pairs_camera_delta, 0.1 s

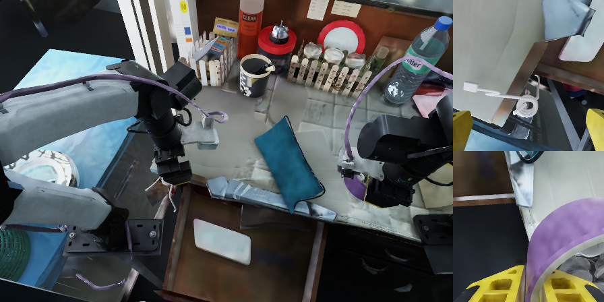R 294 88 571, -11 53 84, 38 -76 53, 10. L -107 17 646, 14 51 85, 22 82 -53, 91. Camera 651, 2 -55 -84

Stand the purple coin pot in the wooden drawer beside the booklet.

R: position x=-1 y=-4 z=+1 rotation rx=+1.2 ry=+0.2 rz=-0.2 grip=-10 | L: position x=-3 y=-11 z=+2 rotation rx=-0.3 ry=-0.4 rz=-0.5 grip=+1
